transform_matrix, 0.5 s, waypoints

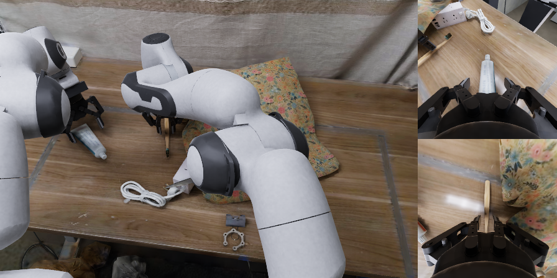R 667 147 43, -2 0 -100, 24 -97 0, 30. L 606 378 50, -37 -41 -83, -74 68 -1, 85. Camera -157 -96 953, 66 9 -75, 13 -99 0
right matrix: 0.970 0.241 -0.018 0.667 0.241 -0.971 -0.004 0.147 -0.018 -0.001 -1.000 0.043; gripper: 0.030
left matrix: -0.568 -0.736 -0.369 0.606 -0.612 0.677 -0.409 0.378 0.551 -0.007 -0.835 0.050; gripper: 0.085

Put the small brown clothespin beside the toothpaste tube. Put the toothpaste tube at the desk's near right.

right matrix: 0.974 0.225 -0.002 0.670 0.225 -0.974 0.001 0.149 -0.002 -0.001 -1.000 0.020
left matrix: -0.574 -0.735 -0.362 0.592 -0.619 0.678 -0.395 0.363 0.536 -0.003 -0.844 0.023
